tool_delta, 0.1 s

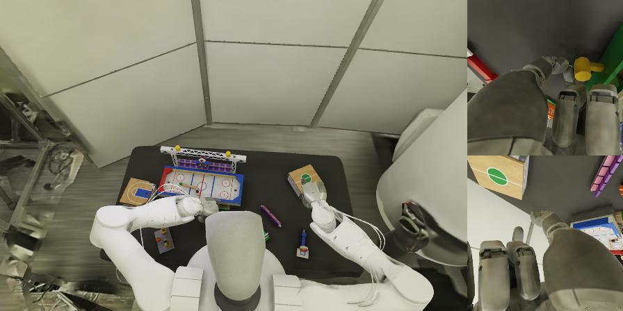R 333 1103 530, 9 86 49, -14 50 -85, 21, tips -48 -75 196, -44 -103 195, -28 -73 99, -8 -77 94, 10 -84 84. L -79 1294 464, 0 100 0, 76 0 65, 0, tips -41 89 186, -42 94 184, -28 77 99, -7 79 94, 11 85 83. Camera 1320, 2 84 54, 100 -2 0

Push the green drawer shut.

R500500500500500500501t500499500i500500500r500500500 L510512500500500500500r500500500
